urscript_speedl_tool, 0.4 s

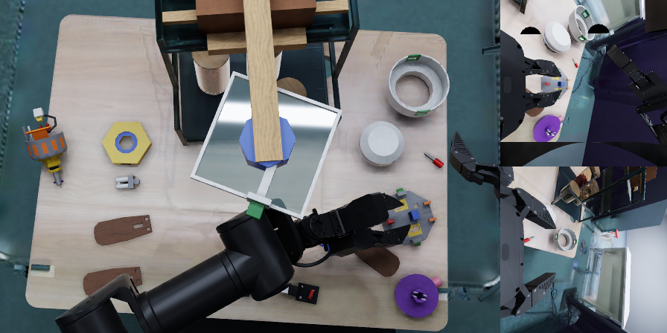R 403 1042 286, -17 59 79, 98 0 22, 108. L 271 1139 136, 74 64 22, 29 0 -96, 36. Camera 1206, 0 98 20, 100 0 0

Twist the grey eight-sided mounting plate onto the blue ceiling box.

speedl(in_tool([0.000, 0.000, 0.000, 0.00, 0.00, 0.00]), a=5) # right
rq_move(0) # right
speedl(in_tool([0.011, 0.002, 0.018, -0.03, 0.00, 0.05]), a=5) # left
rq_move(174) # left
